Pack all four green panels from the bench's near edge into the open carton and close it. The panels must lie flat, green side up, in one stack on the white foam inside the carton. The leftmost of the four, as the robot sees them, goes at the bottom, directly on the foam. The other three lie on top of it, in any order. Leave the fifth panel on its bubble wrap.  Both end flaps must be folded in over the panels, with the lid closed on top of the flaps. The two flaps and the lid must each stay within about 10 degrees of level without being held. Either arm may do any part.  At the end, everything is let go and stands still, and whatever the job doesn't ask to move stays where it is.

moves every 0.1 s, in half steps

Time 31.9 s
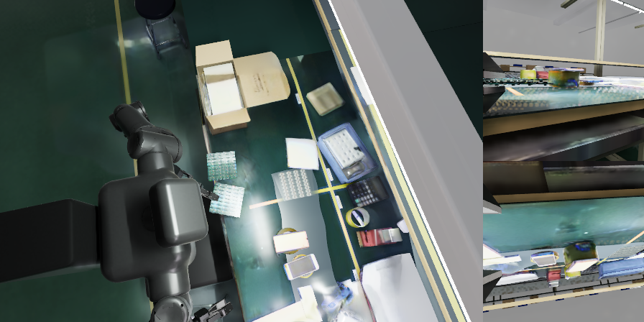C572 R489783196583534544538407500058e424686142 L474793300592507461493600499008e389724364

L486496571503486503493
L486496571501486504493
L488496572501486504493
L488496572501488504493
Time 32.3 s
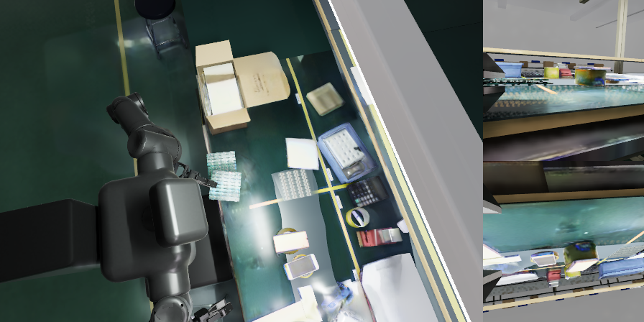C572 R489783196583534544538407500058e424686142 L471792315595510471490599499008e389717370

L486496571501488504493
L488496572502486505493
L486496571502486505493
L486500571501486504493
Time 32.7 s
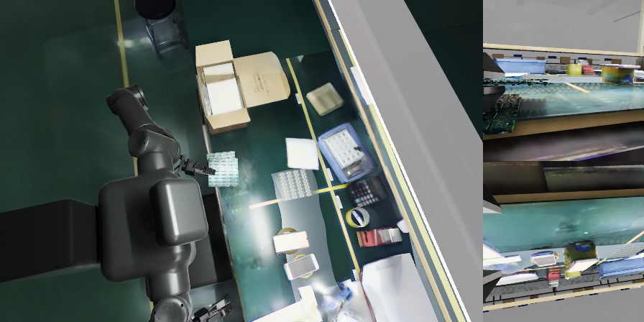C572 R489783196583534544538407500058e424686142 L468792332597514482486599498008e391710375

L488504572501486504493
L491504552501492503493
L493514525
L497526509502498501493
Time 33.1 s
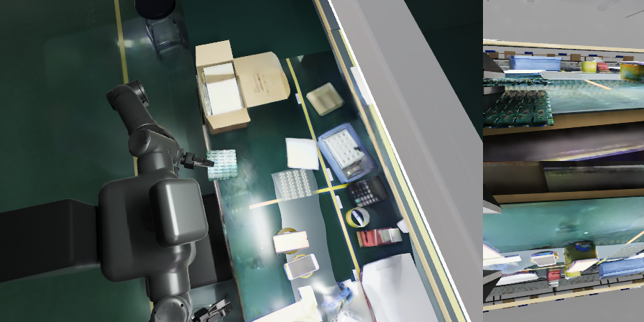C572 R489783196583534544538407500058e424686142 L467793340598515488484599498008e392707377

L502512505500498500519
L504492501500500500519
L503488499502500507528
L496496499504500514516
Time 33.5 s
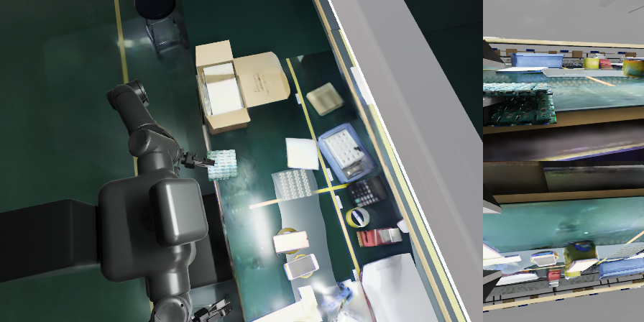C572 R489783196583534544538407500058e424686142 L467793341598519488481598499032e393706378

L493500496505502523512
L491502495507502530505
L484498492505502527500
L474498491505502523500
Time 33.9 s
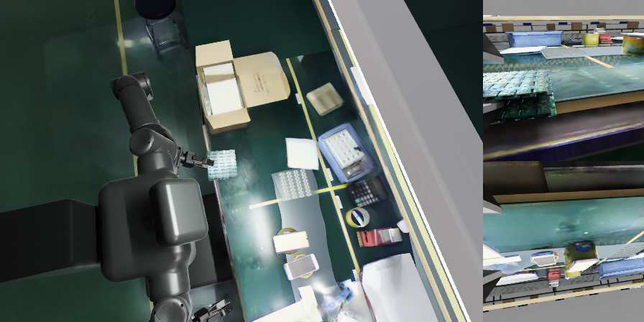C572 R489783196583534544538407500058e424686142 L465794340592537489463593504040e398700384

L467500493504500514500
L468500493
L476502496
L472492497
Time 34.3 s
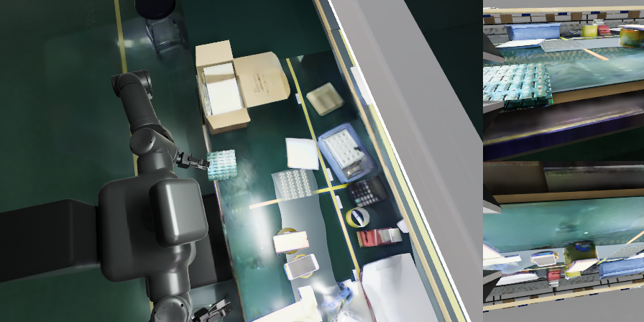C572 R489783196583534544538407500058e424686142 L460793339591540490460591505040e400698385

L465480498
L473486497
L490496499
hold
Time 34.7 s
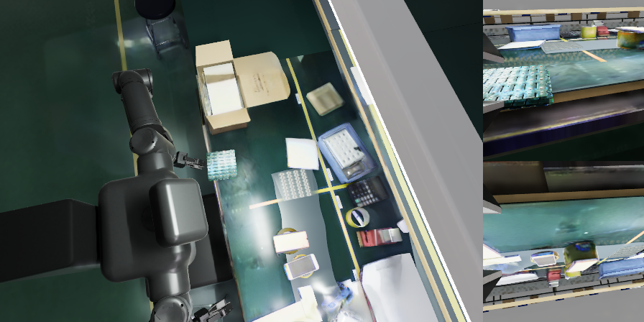C572 R489783196583534544538407500058e424686142 L456791339591541490459591505040e400697385

hold
hold
L498504499500496494500
L498510499500490487500
L495518502501482479500
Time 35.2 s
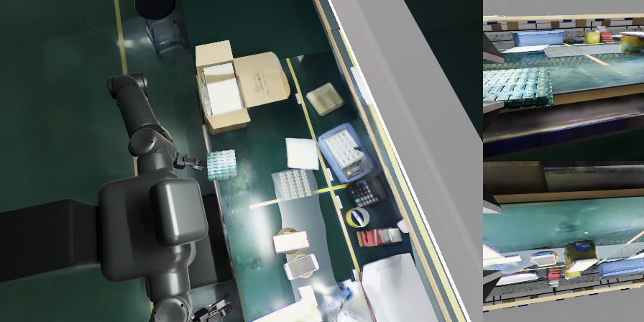C572 R489783196583534544538407500058e424686142 L456792339594535494465594503040e394700381

L497518503502478475500
L495522502503476473500
L497522501501476473500
L497524501501476473500
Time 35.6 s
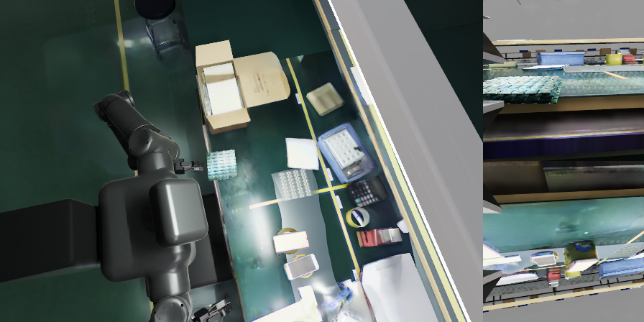C572 R489783196583534544538407500058e424686142 L455795339598516510484599500040e382711366

L497522501503476473500
L505528504502478477505
L515534505500482481505
L533522507501490490500
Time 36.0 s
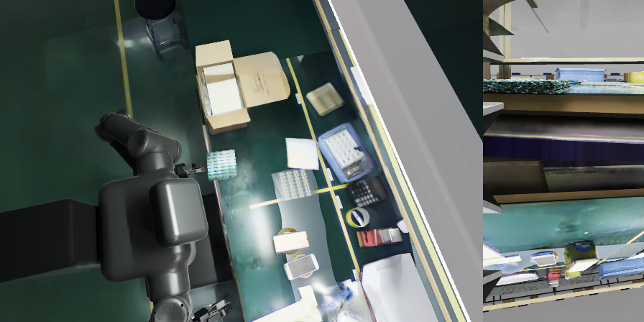C572 R489783196583534544538407500058e424686142 L456799340597501523499600500044e379722353

L545510509
L550500509
L550498509
L530498506501500498460
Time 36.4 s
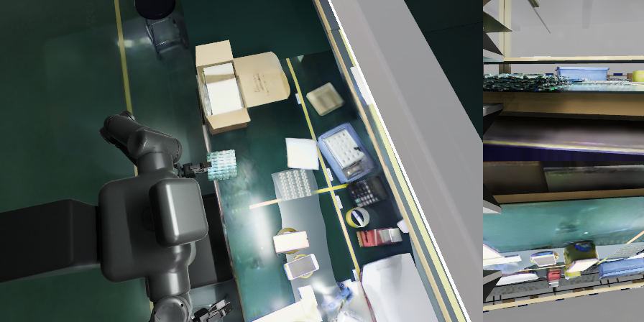C572 R489783196583534544538407500058e424686142 L465801342597500525500600500039e382726353

L511498504501500498460
L502500501500500500467
L502500501500500500485
L502500501500500500485
L502500501500500500485
L502480501
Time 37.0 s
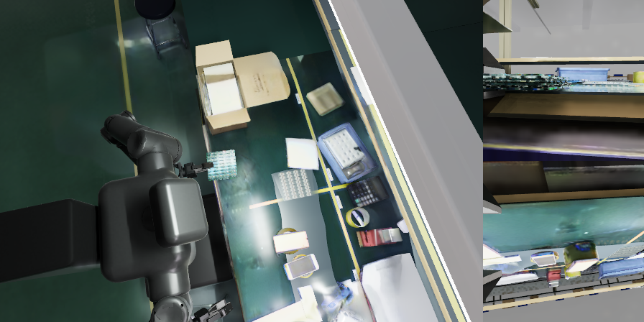C572 R489783196583534544538407500058e424686142 L466801342597500525500600500016e382726353

L502460501
L499448497
L497448497
L499470497
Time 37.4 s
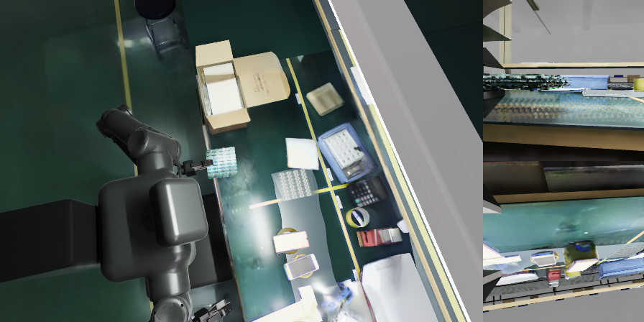C572 R489783196583534544538407500058e424686142 L466791342597500525500600500016e380720357

L499490497
hold
hold
L501468498501502496490
L501440496502502494490
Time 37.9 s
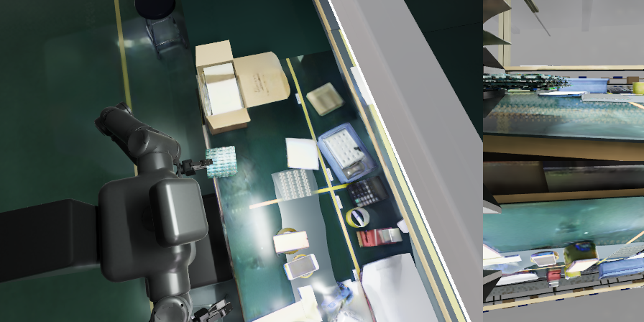C572 R489783196583534544538407500058e424686142 L466787342597499524501600501016e379717359

L500408494501500492490
L498392493501500490490
L501382492502500488490
L500384494501500490490
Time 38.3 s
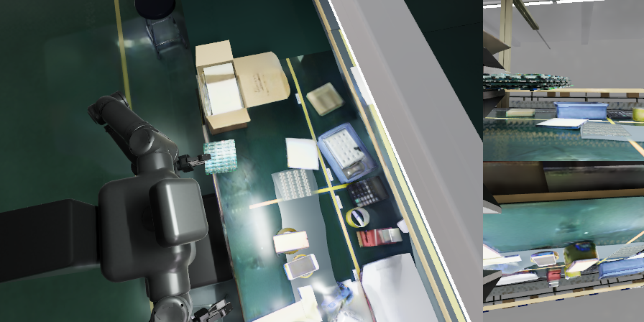C572 R489783196583534544538407500058e424686142 L466765341597491524508600503016e379706365

L498384493501500490490
L499384491501500490490
L500386500501500490490
L500386506501500492490
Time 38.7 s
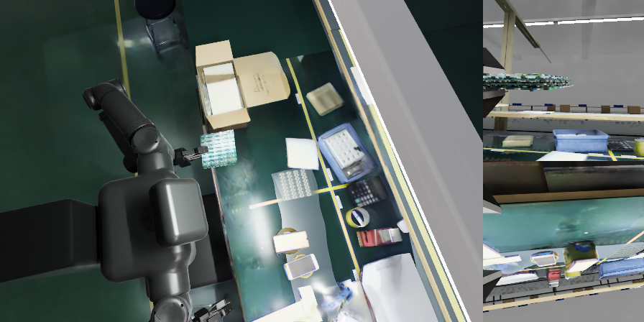C572 R489783196583534544538407500058e424686142 L467742341596483524516599505016e380693371

L498408542499500502490e532382543
L497430575497500509490e516332510
L497460588498502512490e499332478
L498476590499502515490e490350456
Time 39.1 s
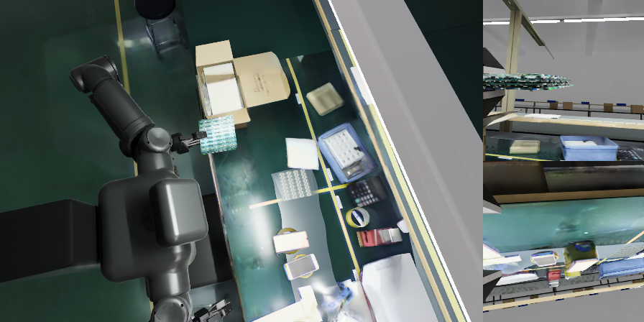C572 R489783196583534544538407500058e424686142 L466731353596489526512599500016e382670373

L499486589501504515490e492382451
L500492555504502508490
L499496551504502508490
L499500563499500510490
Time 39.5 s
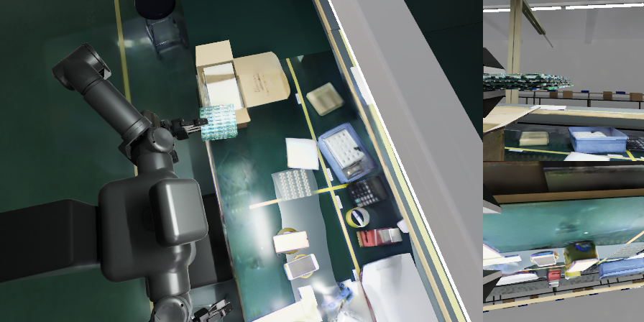C572 R489783196583534544538407500058e424686142 L466730366597496525504600499016e382655366

L497500577500500513490e497456467
L499498551501500509490e493476477
L499498552502500507490
L499504563499500510490
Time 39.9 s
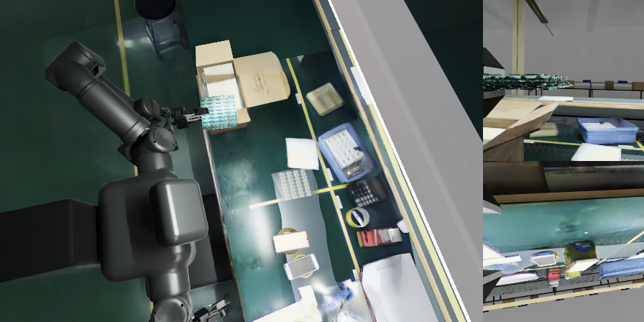C572 R489783196583534544538407500058e424686142 L466731377597504525497600498016e382649363

L499504578500498513490
L499500551501500509490
L501504551501498509490
L501512564499496510490
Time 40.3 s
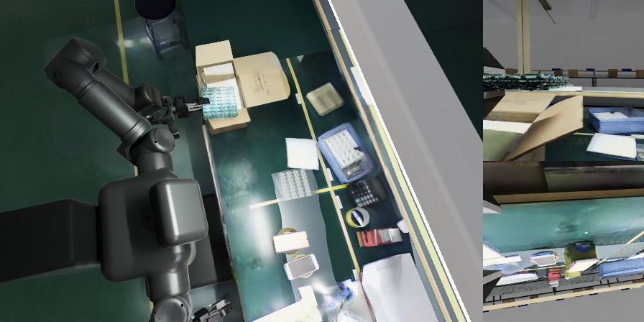C572 R489783196583534544538407500058e424686142 L466732389596511526489599497016e383647363

L501512577500496513490
L501506551499498508490e499504502
L504508550501498509490e498510506
L506514563501496511490
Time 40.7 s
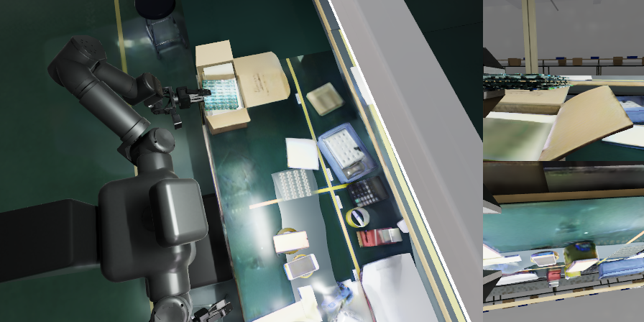C572 R489783196583534544538407500058e424686142 L467735400594519528482598495016e384648364

L506518576501494511490
L505512548500496506490
L505514548499496508490
L504520561499494510490
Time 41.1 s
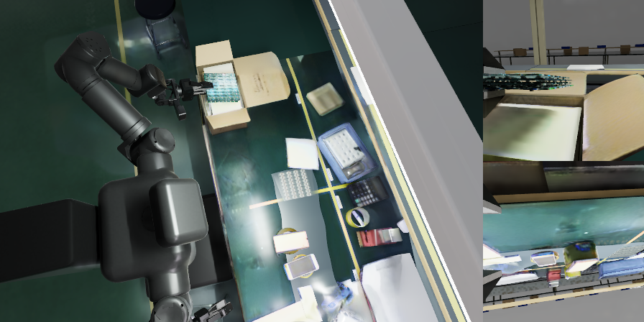C572 R489783196583534544538407500058e424686142 L468739412592526531475597494016e386650368

L505522572501494511490
L503530552501496509490
L503536535502496507490e504532520
L500538517e499532516
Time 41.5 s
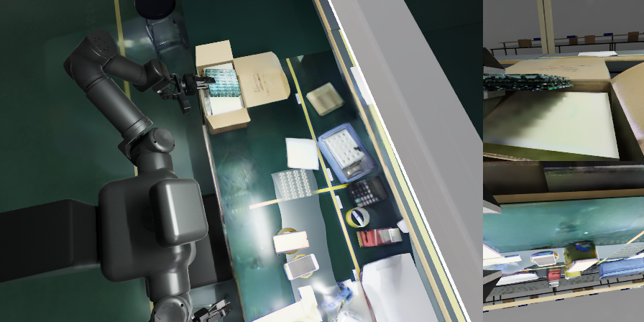C572 R489783196583534544538407500058e424686142 L469745420589531534469595493016e389654373

L499534508
L502512505501500498520
L506492506500500500520
L502490505495500509528
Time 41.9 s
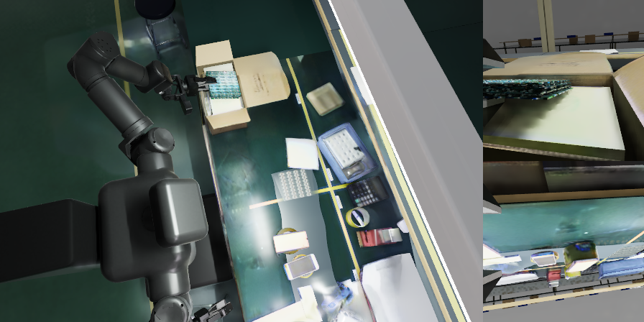C572 R489783196583534544538407500058e424686142 L470748421589532533468595492034e389656374

L499498504490498516515
L495502502488498523511
L495502502486498529505
L489500502486498529500
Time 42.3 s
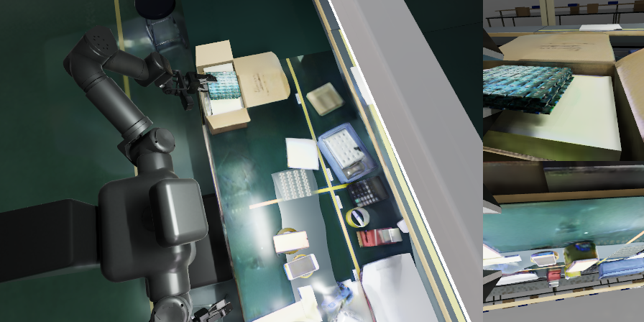C572 R489783196583534544538407500058e424686142 L469749421582548531454588484048e390651372

L485500501486500527500
L473500497492500516500
L469498498498500506500e490492486
L473502497e487498487
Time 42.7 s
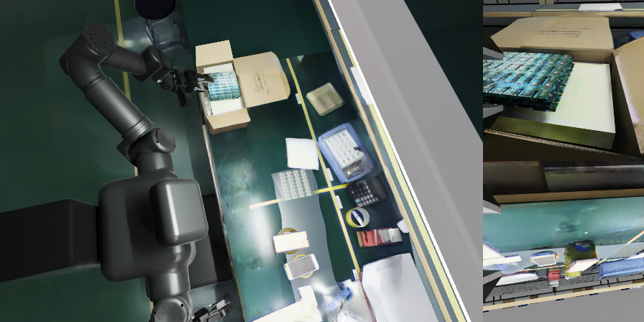C572 R489783196583534544538407500058e424686142 L464749420575560527444580479048e390646369

L471488498
L461476495
L468484500
L487496502
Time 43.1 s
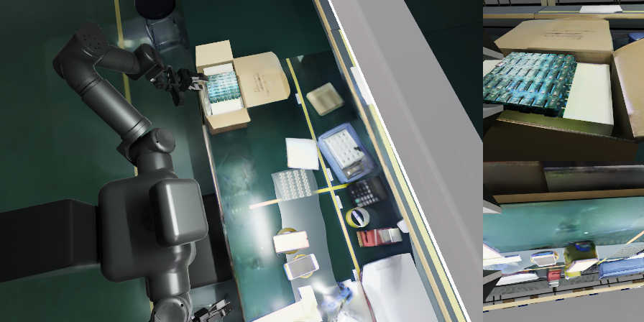C572 R489783196583534544538407500058e424686142 L459746419575560527444580479048e389644366

L496500501
L496500501
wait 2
L480508523510500501487
L462516542520502498487
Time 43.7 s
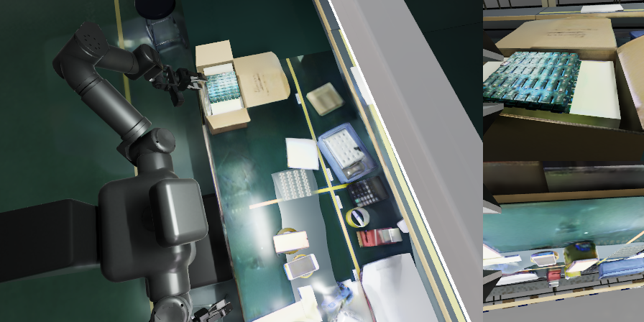C572 R489783196583534544538407500058e424686142 L457747422576558530444581483041e388645367

L454520554522504497469
L451522555522504497475
L446524558524504498484
L469514536515502499500
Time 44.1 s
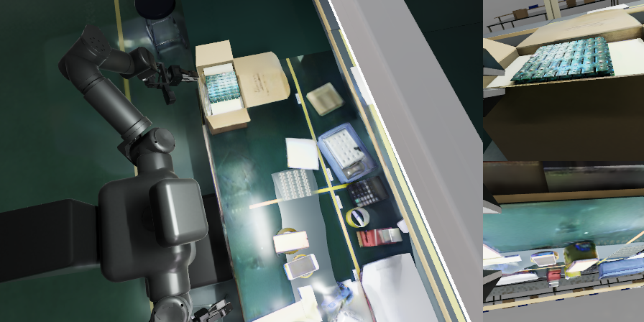C572 R489783196583534544538407500058e424686142 L448750432578551535446584498014e387652370

L474518540513500500486e492532510
L472524552516502497487e493544519
L466528562520502496494
L478520539513500500500
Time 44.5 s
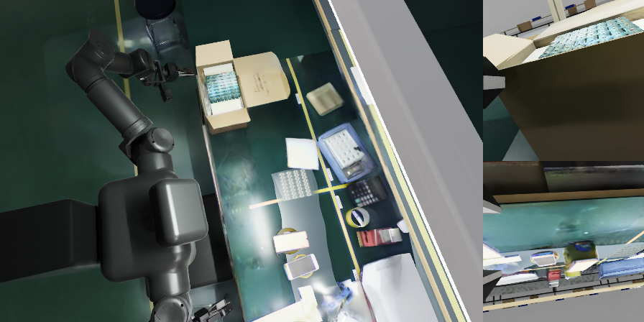C572 R489783196583534544538407500058e424686142 L442754442579546540447584508000e387659374

L486522540508498501500
L487528555511498499500
L483536566513500500500
L488524540508500501500
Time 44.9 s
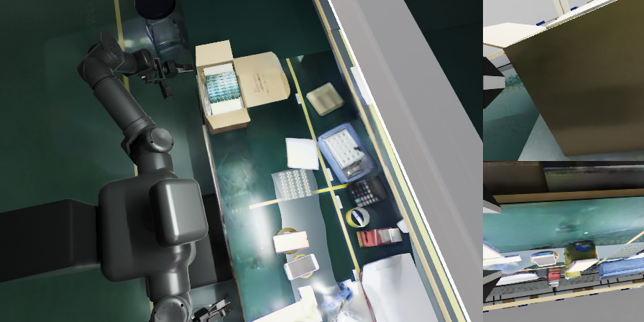C572 R489783196583534544538407500058e424686142 L440760451579543543447584514000e391667379

L507518542506498500500
L523518557509498499500
L530520559509500499500
L541510548
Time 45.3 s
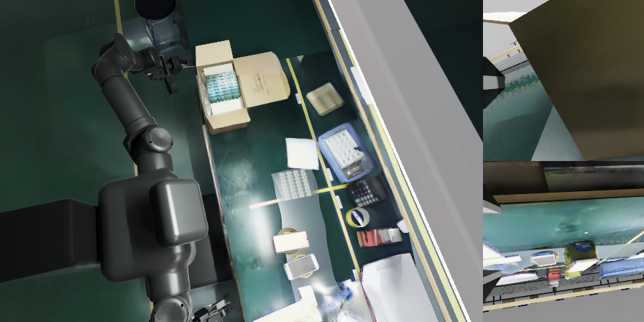C572 R489783196583534544538407500058e424686142 L444763461579541546447583518000e396674384

L556502540
L567494538
L545494524
L535468514
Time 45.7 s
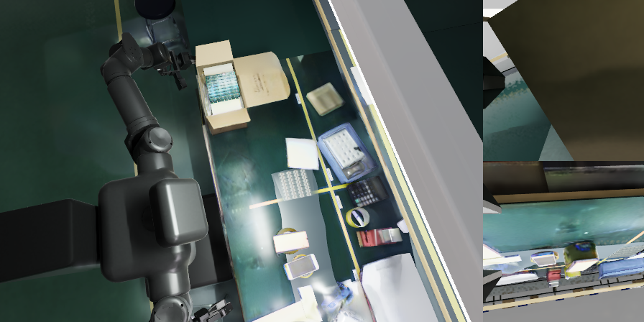C572 R489783196583534544538407500058e424686142 L454763467579541546447583518000e399676386

L538446511
L532424498
L519420481
L522428461e447460458
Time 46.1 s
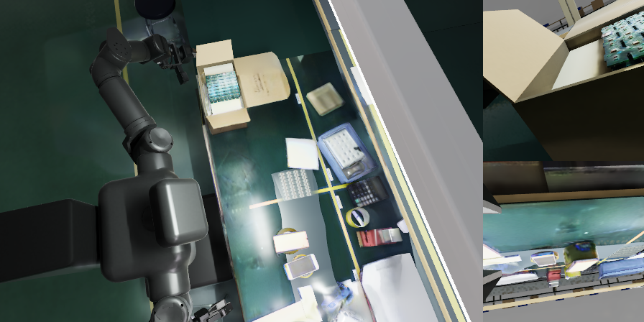C572 R489783196583534544538407500058e424686142 L457750465578542546446582518000e394669382

L522444442e446464454
L526460431
L525476428
L518490449
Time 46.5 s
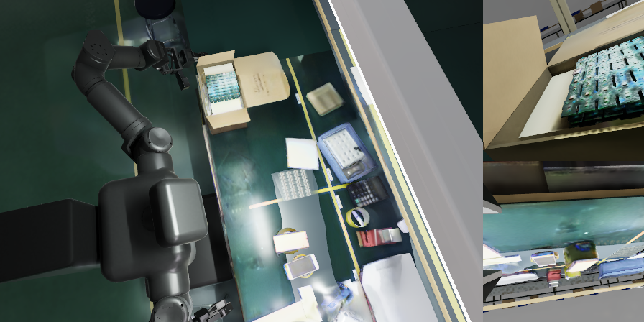C572 R489783196583534544538407500058e424686142 L461744454579541546446583518000e386664374

L516494448
L517496438
L518516441
L513536456
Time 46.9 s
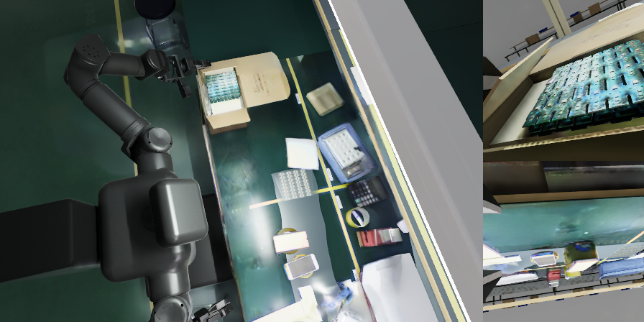C572 R489783196583534544538407500058e424686142 L463745443579540547447583518000e382661370

L508544471
L508546477
L505528487
L497506478e487502489
